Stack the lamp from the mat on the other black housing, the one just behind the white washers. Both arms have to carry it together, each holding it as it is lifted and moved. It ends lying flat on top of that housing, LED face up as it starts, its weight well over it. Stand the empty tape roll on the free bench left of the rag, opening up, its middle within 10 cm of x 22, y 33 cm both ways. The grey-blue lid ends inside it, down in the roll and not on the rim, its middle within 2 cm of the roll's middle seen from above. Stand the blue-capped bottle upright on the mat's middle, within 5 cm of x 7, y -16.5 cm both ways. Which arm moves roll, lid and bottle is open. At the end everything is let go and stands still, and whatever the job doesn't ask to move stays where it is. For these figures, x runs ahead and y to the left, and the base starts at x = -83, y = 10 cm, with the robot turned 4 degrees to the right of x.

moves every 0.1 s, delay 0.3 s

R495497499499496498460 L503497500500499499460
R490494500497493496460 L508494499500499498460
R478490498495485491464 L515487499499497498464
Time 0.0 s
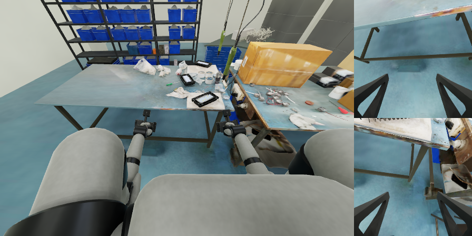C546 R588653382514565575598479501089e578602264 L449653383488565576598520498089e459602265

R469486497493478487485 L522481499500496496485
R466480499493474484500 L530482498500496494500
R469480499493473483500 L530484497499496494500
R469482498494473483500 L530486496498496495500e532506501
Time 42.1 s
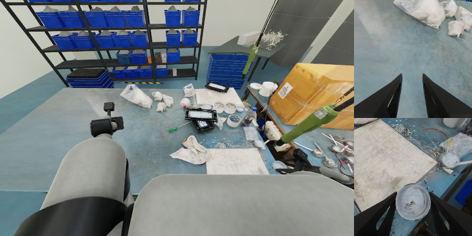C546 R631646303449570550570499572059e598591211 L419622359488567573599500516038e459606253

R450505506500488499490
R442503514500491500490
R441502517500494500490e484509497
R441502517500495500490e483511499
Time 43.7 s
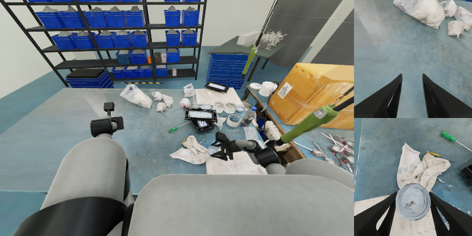C546 R547640325428568515520501598059e595599228 L419622359488567573599500516038e459606253

R453481532502488499490e495488560
R449485529501489499490e488487558
R446492524502493498490
R442497520502497499490
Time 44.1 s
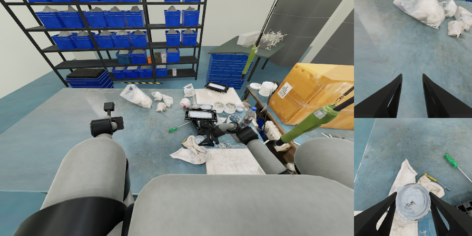C546 R530633336427569499499501600059e596597250 L419622359488567573599500516038e459606253

R438506510502500500490
R440515503501503500490
R443522498500506500490
R444526496500507500490
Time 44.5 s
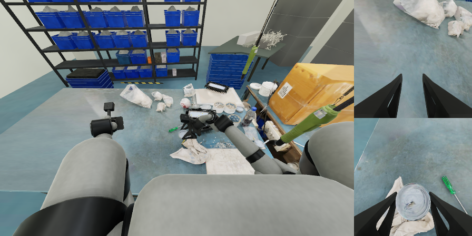C546 R507632344429570493490499599059e587595268 L419622359488567573599500516038e459606253

R449533494500506500490
R453538493499505501490
R469535496499504501490
R478528497500503501490e481501502
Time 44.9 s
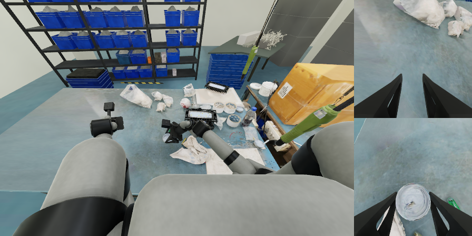C546 R484642343430571499497498600059e572599271 L419622359488567573599500516038e459606253

R490520500e490499503
R495516500
R498508503
R499505503
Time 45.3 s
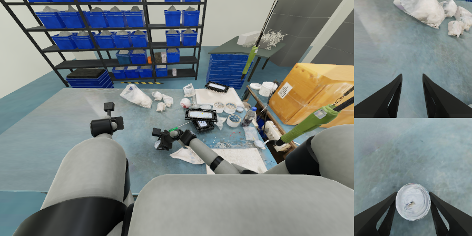C546 R472656340430571502502499600059e562601271 L419622359488567573599500516038e459606253

R502503504500501500520
R503502504500501500520
R504501504500501500515
R504500504
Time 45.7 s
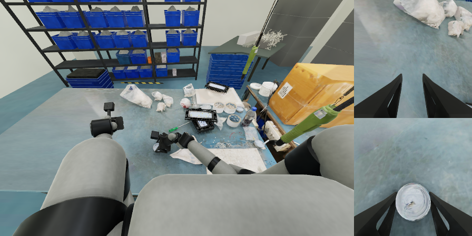C546 R470659339429571501501500600060e560601271 L419622359488567573599500516038e459606253

R503500504
R503501504
R502500503
R501500502
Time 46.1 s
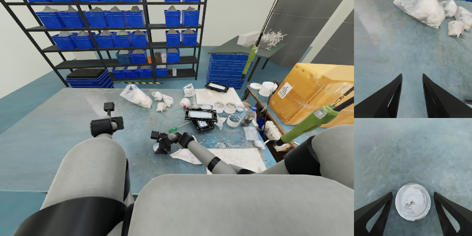C546 R470660339429571501501500600077e560601271 L419622359488567573599500516038e459606253

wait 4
R504493499
R507485500
R521476501500504500500
R534473501499508501500
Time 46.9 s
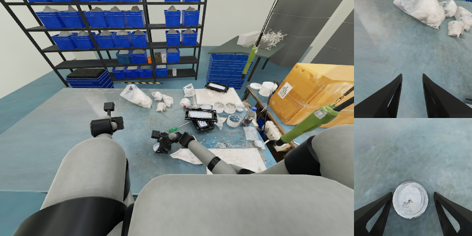C546 R471659341429570502502499600077e561601271 L419622359488567573599500516038e459606253

R547476503499511502500
R555486503498514502500
R560493505498515501489
R557495504498515502490
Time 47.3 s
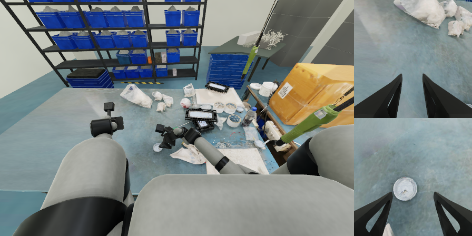C546 R480647344428569510510496599077e568602267 L419622359488567573599500516038e459606253

R557496507499516502484
R556498507499516502491
R554499506500516503485
R554498507500517503492
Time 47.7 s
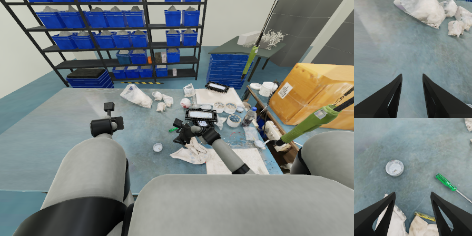C546 R503642348429566524531498595064e578604257 L419622359488567573599500516038e459606253

R553499508500517502486e510501480
R552498509500517502491e508500485
R554498511500517501488
R553498511499517501494
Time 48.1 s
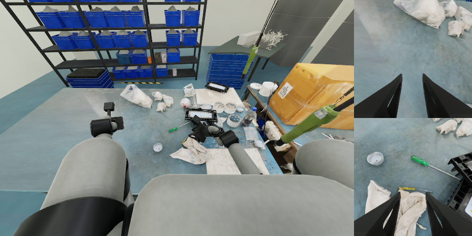C546 R526640353435563542553498585045e582605248 L419622359488567573599500516038e459606253

R550498512499518501500
R549495515499518501500
R548495516499519501500
R549496517499519500500
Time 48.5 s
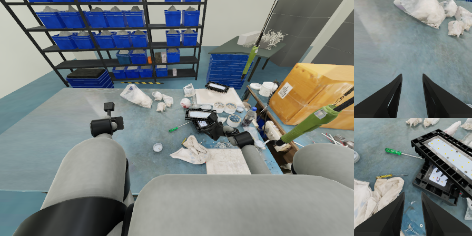C546 R549639359447563557572498570031e583606244 L419622359488567573599500516038e459606253

R547497519498520500500
R547495522498520500500
R545494527499519500500
R546496529499519500500e494495531
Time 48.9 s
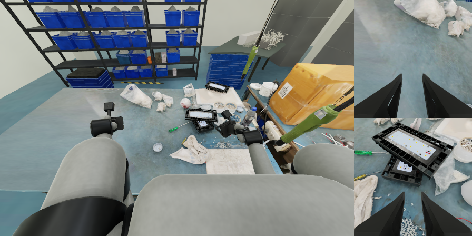C546 R570638364464564567588499548031e579607245 L419622359488567573599500516038e459606253

R541498533501519500500
R536498538504517501500
R520500532505511502500
R510499524504506501500
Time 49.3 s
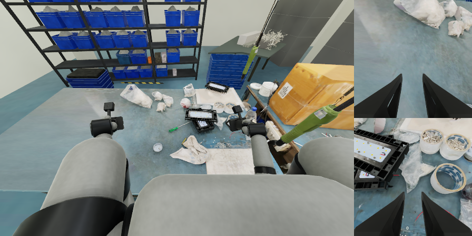C546 R590638374484566573598499522031e576606255 L419622359488567573599500516038e459606253

R502498513503502501500
R501498505
R501498501
R500498501
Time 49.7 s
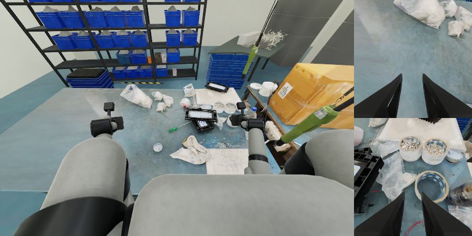C546 R598639385494563578600500508031e572604265 L419622359488567573599500516038e459606253

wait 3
R500502507
R501506512
R501512519
R502517523
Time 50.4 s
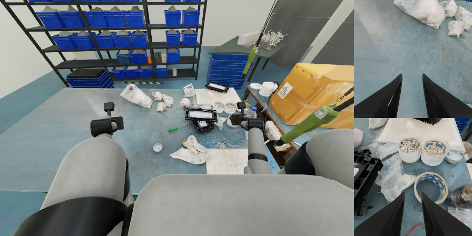C546 R598639385494562578600500508031e572603267 L419622359488567573599500516038e459606253

R502519519
R501516514
R501513508
R500510504
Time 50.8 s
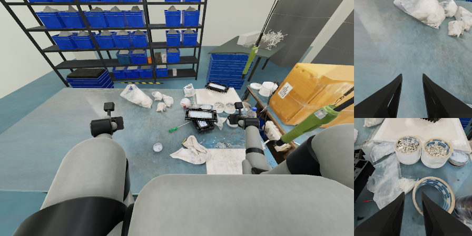C546 R599645392494562578600500508031e572599273 L419622359488567573599500516038e459606253

R500504502500501499469
R501501501500501499469
R500501500500500499483
R500503499499500499490
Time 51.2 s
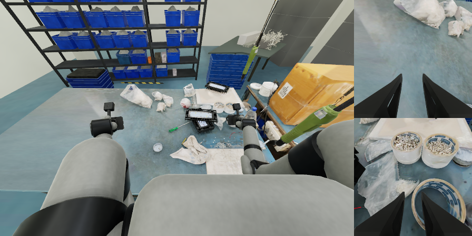C546 R599650395494562578600500508024e572597278 L419622359488567573599500516038e459606253

R501502499500500500490
R500502499500500500490
R500502499
hold
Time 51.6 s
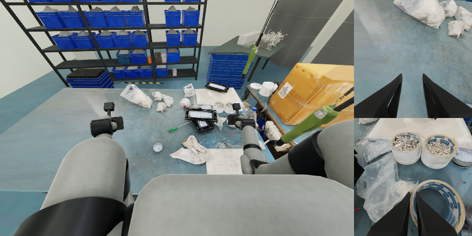C546 R599650396495562579600500507011e572596278 L419622359488567573599500516038e459606253

hold
R500494501
R500486502
R497471500
R493461498
R484464488500497500490
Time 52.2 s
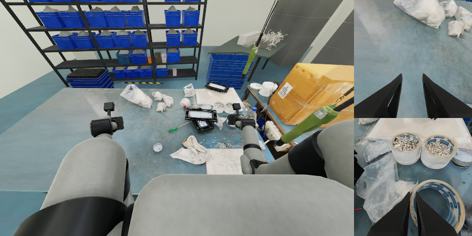C546 R599649396495562579600500507011e572597278 L419622359488567573599500516038e459606253

R479474479499496500490
R475491464498497500490
R472499458498497500490
R464505452499496500490
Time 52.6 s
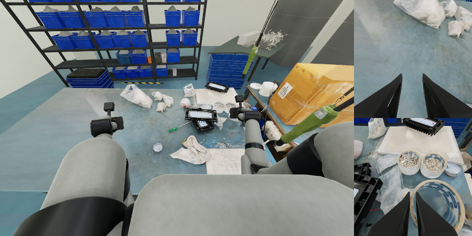C546 R596632394495560580600499507011e571599274 L419622359488567573599500516038e459606253

R462509448499495500490
R455510450498493500490
R451509455498492500490
R445504465499490500490
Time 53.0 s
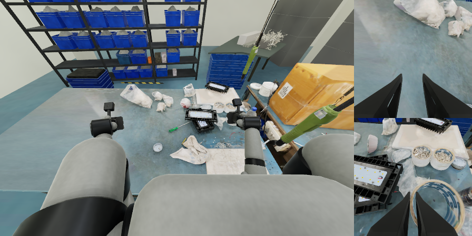C546 R584630379491560580599499512010e569607259 L419622359488567573599500516038e459606253

R444501471499489500490
R442500478499488500490
R442499482499487500490
R441498487500486500490e513497500
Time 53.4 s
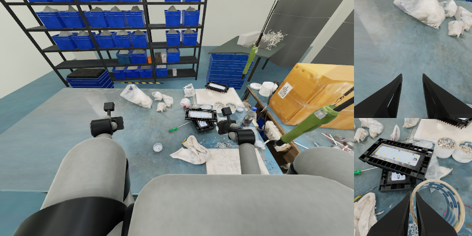C546 R564632363482561577597500524010e566610243 L419622359488567573599500516038e459606253

R442496490500486499490e513496507
R441496492500485499490
R442493494501486499490
R444497492501486499490
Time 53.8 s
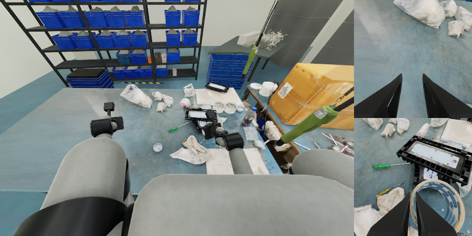C546 R540632356468562572591500541010e568610240 L419622359488567573599500516038e459606253

R443499490500485500490
R444500488500484500490
R443499487501484500490
R443501484501483500490
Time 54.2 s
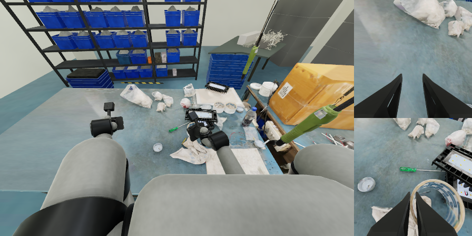C546 R516632353454562564581500558010e569608245 L419622359488567573599500516038e459606253

R444503481501483501490e499494520
R447505478501483501491
R447506477500483500490
R451508476500484500491
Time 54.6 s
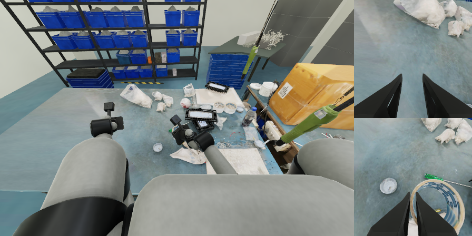C546 R494634347442562552567500575010e568607252 L419622359488567573599500516038e459606253

R452507476501484501491
R466506481501488501491
R477504486500492501491
R489499494500496500491
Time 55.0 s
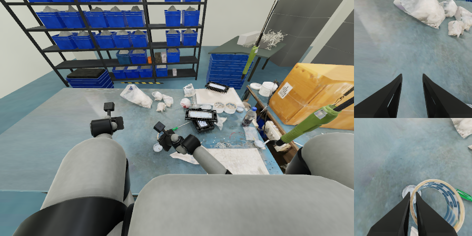C546 R474638337432562538549500587010e567605258 L419622359488567573599500516038e459606253

R494497496
R497497498
R498498498
R498499497
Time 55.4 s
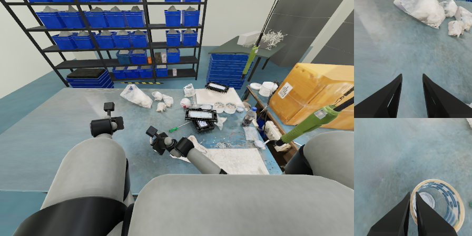C546 R467640333429562532541500591010e564605260 L419622359488567573599500516038e459606253

R498499497
R498499498
hold
hold
hold
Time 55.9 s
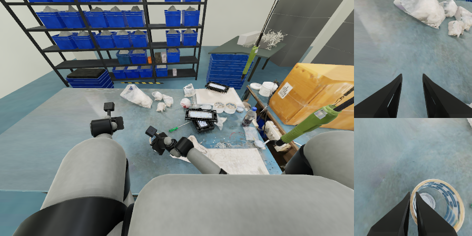C546 R467639333428562532540500592010e564604260 L419622359488567573599500516038e459606253

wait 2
R500506499
R499513499
R499521499500501501491
R500524501
R502522501
R503518503
R502510503
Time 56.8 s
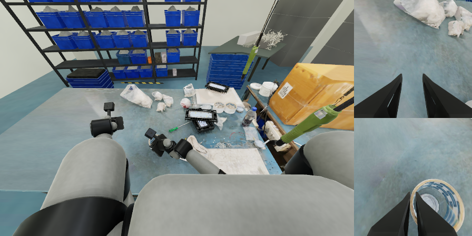C546 R465644332427561531538499592010e564605260 L419622359488567573599500516038e459606253

R502507503
R503505503501501500514
R503504503501501500513
R503503503500501500511
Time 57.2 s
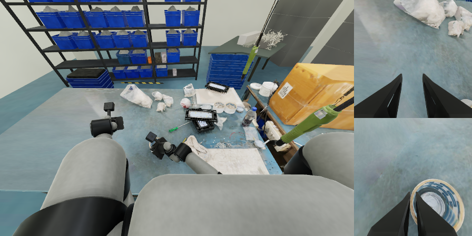C546 R465649332427561530538500592010e563605259 L419622359488567573599500516038e459606253

R503504503
R503503502
R503502502
R503501502
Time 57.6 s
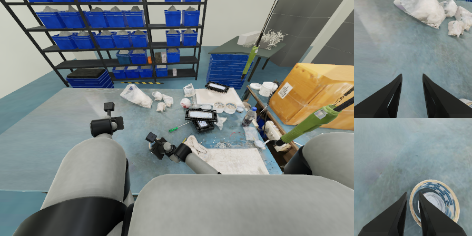C546 R465650332427561530538499592021e563605259 L419622359488567573599500516038e459606253

R502502501
hold
hold
hold
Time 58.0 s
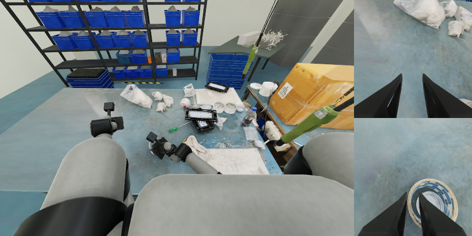C546 R465650333427561531539499592021e563605259 L419622359488567573599500516038e459606253

R502494500501501501500
R504488500
R519480503501504502500
R531478504501506504500
R548485507502509505500
R556493505503511506500
